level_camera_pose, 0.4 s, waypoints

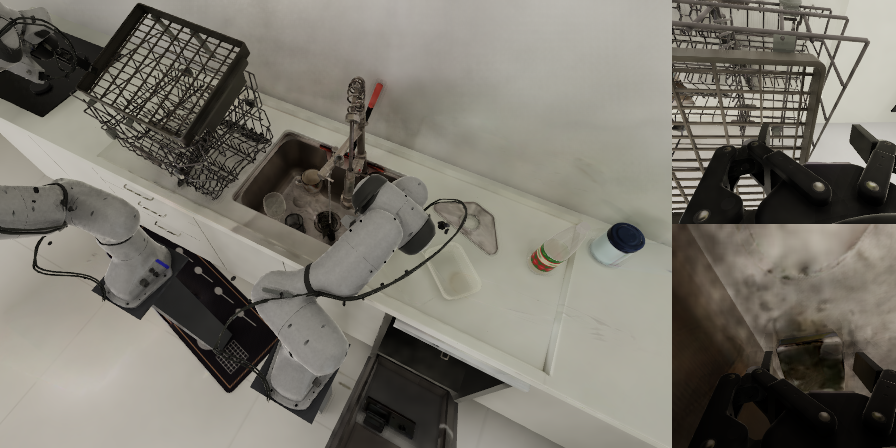R 158 1355 746, 19 98 4, -59 8 80, 89. L -765 732 982, 22 87 44, -88 -2 47, 89. Camera 1370, 0 86 51, 100 0 0
R539839437519598504441508580089 L309683495522587544412498547089

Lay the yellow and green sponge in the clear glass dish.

R540840437520598503441510580088
